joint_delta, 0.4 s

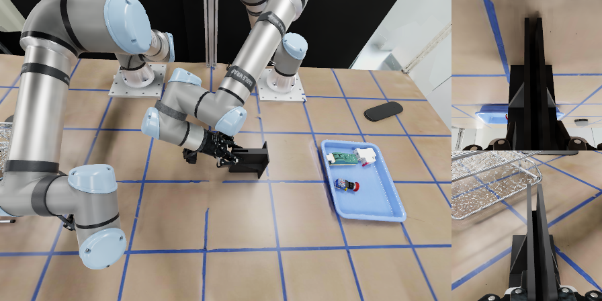R joints 92 -39 58 -70 -128 143, 649 -382 90, -47 -62 -62, -80 61 0, 22. L joints -123 -127 -80 -102 134 40, 502 109 132, -1 83 -56, -100 -1 0, 44. Camera 818 20 709, -50 6 -87, 2 100 6

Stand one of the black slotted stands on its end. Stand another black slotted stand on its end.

R500500500500500500478 L484496563429490483506
